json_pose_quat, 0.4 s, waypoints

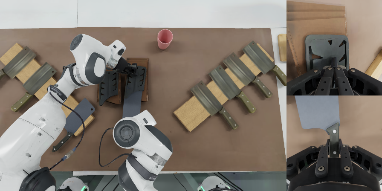R 364 31 111, -6 -1 -100, -15 -99 2, 23. L 650 33 58, -12 -57 -81, -1 -82 58, 0. Camera 436 -8 860, 12 0 -99, -1 -100 0
{"right": {"position": [0.364, 0.031, 0.111], "rotation": [0.006, 0.997, -0.073, -0.030], "gripper": 0.023}, "left": {"position": [0.650, 0.033, 0.058], "rotation": [0.301, 0.952, -0.023, -0.057], "gripper": 0.000}}

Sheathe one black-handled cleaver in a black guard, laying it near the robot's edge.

{"right": {"position": [0.390, 0.030, 0.102], "rotation": [0.015, 0.995, -0.090, -0.029], "gripper": 0.000}, "left": {"position": [0.640, 0.033, 0.053], "rotation": [0.296, 0.952, -0.028, -0.073]}}
